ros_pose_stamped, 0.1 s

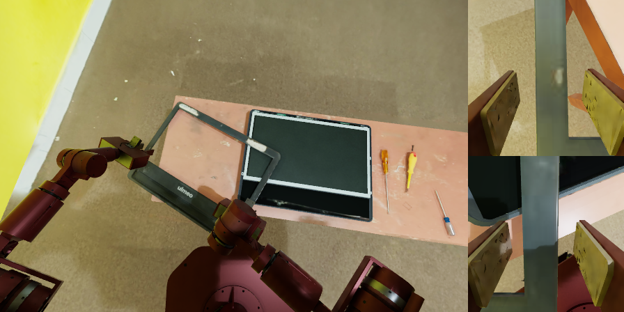R 423 -50 56, 26 -26 -93, -52 -85 9, 41. L 651 324 15, 37 -32 -87, -52 -85 9, 41. Base. Head 0 74. Camera 397 -1 817, 27 -1 -96, -1 -100 1
right_pose: {position: {x: 0.4235, y: -0.0498, z: 0.0563}, orientation: {x: 0.948, y: -0.260, z: 0.162, w: 0.093}}
right_gripper: {position: 0.0405}
left_pose: {position: {x: 0.6514, y: 0.3242, z: 0.0152}, orientation: {x: 0.934, y: -0.255, z: 0.227, w: 0.108}}
left_gripper: {position: 0.0415}
base: {forward: 0.0000, left: 0.0000, turn_left: 0.000}
head: {pan: -0.001, tilt: 1.298}

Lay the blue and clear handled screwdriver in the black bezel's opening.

right_pose: {position: {x: 0.4246, y: -0.0508, z: 0.0677}, orientation: {x: 0.948, y: -0.259, z: 0.162, w: 0.094}}
right_gripper: {position: 0.0404}
left_pose: {position: {x: 0.6513, y: 0.3219, z: 0.0262}, orientation: {x: 0.934, y: -0.254, z: 0.227, w: 0.110}}
left_gripper: {position: 0.0408}
